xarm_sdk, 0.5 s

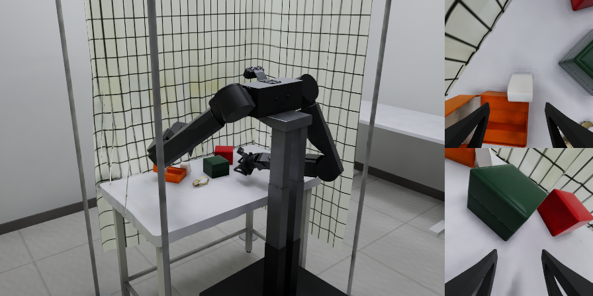R 288 -91 62, 90 15 -40, 34 -82 46, 52. L 482 102 122, 30 -26 -92, -82 -56 -11, 66. Camera -1073 1159 834, 72 -61 -34, -64 -76 0
right.set_servo_cartesian([287.8, -90.7, 62.4, 131.3, -52.4, 64.7])
right.set_gripper_position(445)
left.set_servo_cartesian([481.7, 102.2, 121.6, -173.3, -22.7, -58.3])
left.set_gripper_position(565)

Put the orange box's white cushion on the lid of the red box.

right.set_gripper_position(444)
left.set_servo_cartesian([486.4, 89.1, 57.1, -174.7, -19.5, -57.7])
left.set_gripper_position(576)
